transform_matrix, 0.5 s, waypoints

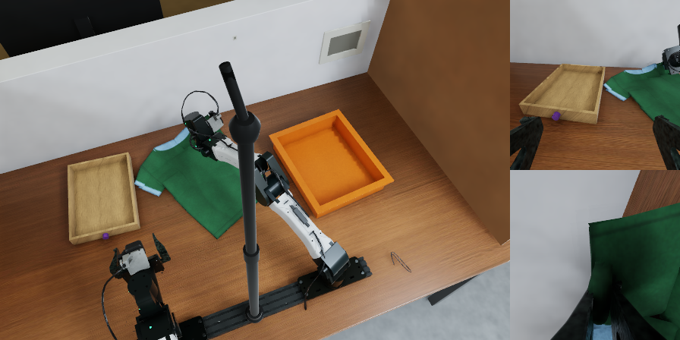R 681 -38 64, 87 -9 -49, -49 -30 -82, 11. L 242 257 165, 99 4 -11, 5 -100 4, 101. Camera -263 95 1187, 51 -19 -84, -35 -94 0
right matrix: 0.071 -0.491 0.868 0.681 -0.949 -0.301 -0.093 -0.038 0.307 -0.817 -0.487 0.064; gripper: 0.011
left matrix: 0.109 0.047 0.993 0.242 0.045 -0.998 0.042 0.257 0.993 0.040 -0.111 0.165; gripper: 0.101

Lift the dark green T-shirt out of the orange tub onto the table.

right matrix: -0.180 -0.520 0.835 0.676 -0.940 -0.160 -0.302 -0.112 0.290 -0.839 -0.460 0.068; gripper: 0.000
